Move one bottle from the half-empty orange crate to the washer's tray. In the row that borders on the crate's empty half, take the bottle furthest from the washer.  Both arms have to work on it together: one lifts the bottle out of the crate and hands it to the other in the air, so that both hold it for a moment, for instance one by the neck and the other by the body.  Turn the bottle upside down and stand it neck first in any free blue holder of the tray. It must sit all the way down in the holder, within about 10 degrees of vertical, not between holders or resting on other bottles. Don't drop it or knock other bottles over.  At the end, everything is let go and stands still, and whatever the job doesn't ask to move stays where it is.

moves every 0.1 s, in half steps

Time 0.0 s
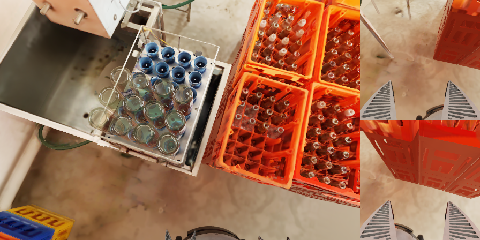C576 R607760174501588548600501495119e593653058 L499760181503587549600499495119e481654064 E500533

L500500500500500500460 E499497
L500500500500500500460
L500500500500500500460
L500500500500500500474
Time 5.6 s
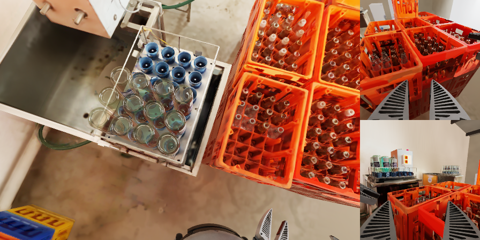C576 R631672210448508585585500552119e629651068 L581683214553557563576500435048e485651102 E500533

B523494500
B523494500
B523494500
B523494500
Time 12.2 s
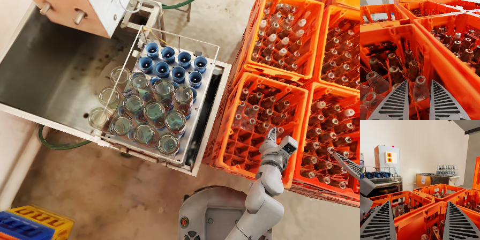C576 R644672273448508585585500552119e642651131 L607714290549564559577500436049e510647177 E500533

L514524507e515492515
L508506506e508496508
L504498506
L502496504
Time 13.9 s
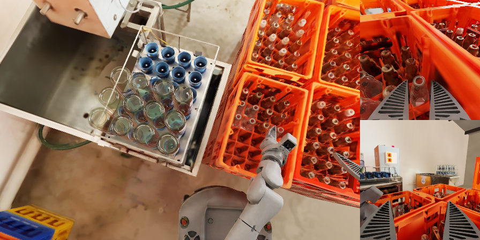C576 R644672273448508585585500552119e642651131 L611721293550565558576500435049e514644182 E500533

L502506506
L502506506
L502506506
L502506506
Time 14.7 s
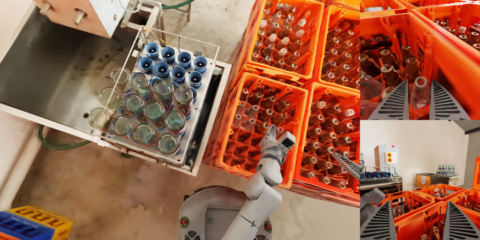C576 R644672273448508585585500552119e642651131 L611723295550564558576500435049e514642185 E500533

L504506500
L506504500
L506504500
L506504500
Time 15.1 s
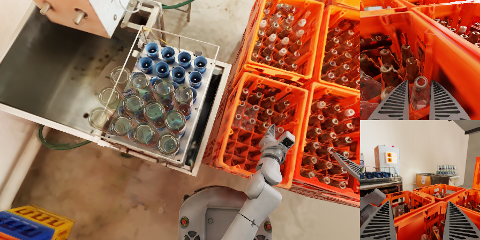C576 R644672273448508585585500552119e642651131 L611724295550564558576500435049e514641186 E500533

L506504500
L506506500
L506504500
L506504500
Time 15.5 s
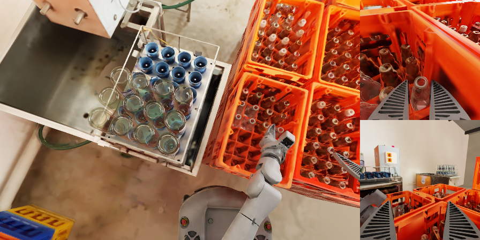C576 R644672273448508585585500552119e642651131 L612725296550564558576500435049e515641187 E500533

L504502500
L504502498e494496508
L504500498
hold
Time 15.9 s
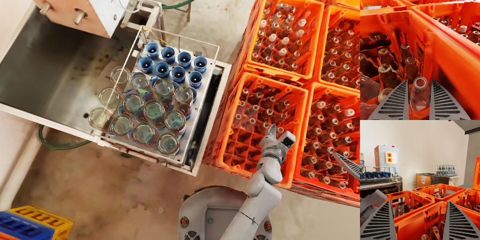C576 R644672273448508585585500552119e642651131 L612725296550564558576500435049e514640188 E500533

hold
hold
L500502498500500500460
L500502498500500500460
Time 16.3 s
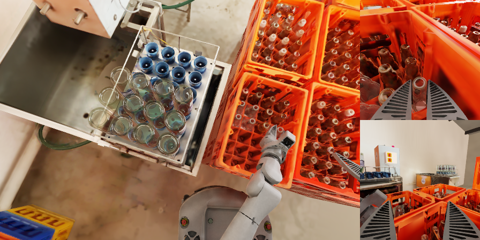C576 R644672273448508585585500552119e642651131 L612725296550564558576500435033e514640188 E500533

L500502498500500500467
L500502498500500500467
L500502498500500500467
L500502500
L500502500
L500500500
L500500498
R498500502500500500491 L500490500
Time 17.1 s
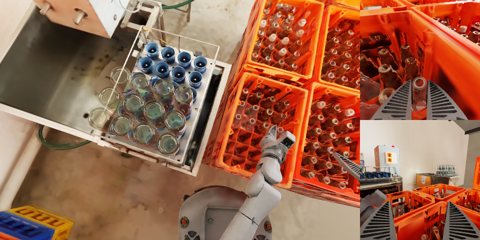C576 R644672273448508585585500552117e642651131 L612724296550564558576500435033e514640187 E500533

R494502504502500498491 L500478500
R490502507 L500468500
R490502509502500498500 L498468500
R490500509504500498500 L498470502
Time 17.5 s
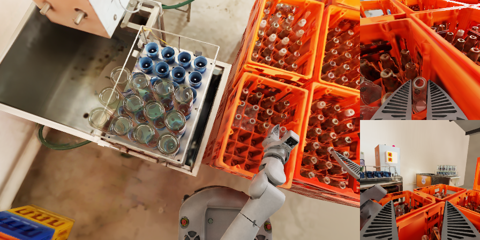C576 R643673274448508585585499552109e642651131 L613719295550564558576500435033e513641187 E500533

R491500511504500496500 L496470504
R491502511 L496468504
R492500508 L496472504
R490500509502500498500 L496472502
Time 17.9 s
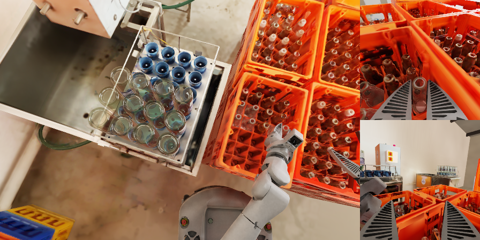C576 R641673275448508585585497552109e641652132 L613713295550564558576500435033e513641187 E500533

R489500511504500496500 L494472502
R489500511 L496468504
R489500511504500496500 L496468504
R489502511 L496468504
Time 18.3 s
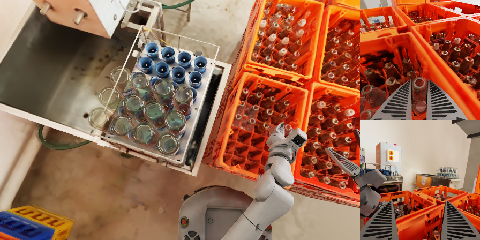C576 R639674277448507585585494552109e640652133 L613708295550565558576500435033e512641186 E500533

R489500511 L496466506
R489500511502500498500 L494466506
R489500511 L496468506
R487500511504500496500 L496468508
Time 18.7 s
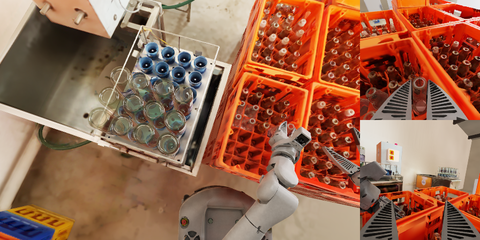C576 R637674278448507585585492552109e639652134 L612703295550565558576500435033e512641187 E500533

R487502513 L494466508
R485502513504500498500 L494462508
R485500513504500496500 L496460508500498498490
R485500513 L496462508
